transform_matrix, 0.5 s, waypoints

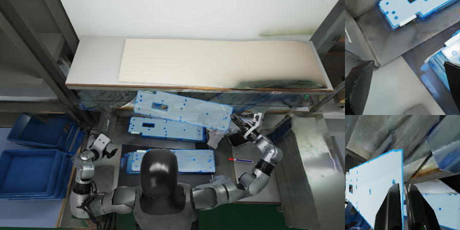R 328 -288 305, 81 58 -10, 28 -54 -80, 3. L 248 259 170, 64 -37 -67, -59 -80 -12, 68. Camera -101 -15 1084, 49 -2 -87, 0 -100 2
right matrix: 0.514 0.278 0.811 0.328 -0.618 -0.535 0.576 -0.288 0.594 -0.798 -0.103 0.305; gripper: 0.003
left matrix: 0.494 -0.590 0.638 0.248 -0.475 -0.798 -0.370 0.259 0.728 -0.120 -0.675 0.170; gripper: 0.068

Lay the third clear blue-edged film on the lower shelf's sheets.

right matrix: 0.501 0.190 0.844 0.358 -0.663 -0.543 0.515 -0.283 0.557 -0.818 -0.146 0.305; gripper: 0.000
left matrix: 0.490 -0.594 0.638 0.248 -0.481 -0.795 -0.370 0.259 0.727 -0.125 -0.675 0.170; gripper: 0.070
